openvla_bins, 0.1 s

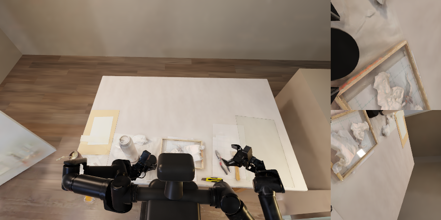R 365 257 1084, -67 -26 69, 67 -62 41, 107. L -100 358 1252, 42 -10 90, 82 47 -33, 94. Camera 1270, -1 -55 -83

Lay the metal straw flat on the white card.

128 128 128 128 128 128 255 119 127 111 130 124 120 225
